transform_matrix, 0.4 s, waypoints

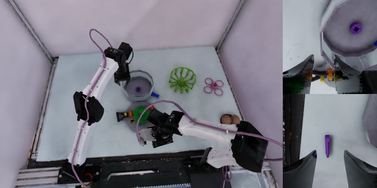R 137 -102 60, -5 27 -96, 97 25 2, 44. L 444 81 119, 26 2 -97, 6 -100 0, 32. Camera -91 5 923, 49 -2 -87, -7 -100 -1
right matrix: -0.251 0.967 -0.048 0.137 0.928 0.255 0.273 -0.102 0.276 0.024 -0.961 0.060; gripper: 0.044
left matrix: 0.964 0.063 0.257 0.444 0.059 -0.998 0.021 0.081 0.258 -0.005 -0.966 0.119; gripper: 0.032

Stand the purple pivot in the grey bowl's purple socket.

right matrix: -0.247 0.967 -0.060 0.134 0.934 0.254 0.252 -0.105 0.259 0.006 -0.966 0.056
left matrix: 0.965 0.066 0.254 0.446 0.062 -0.998 0.023 0.081 0.255 -0.007 -0.967 0.120; gripper: 0.033
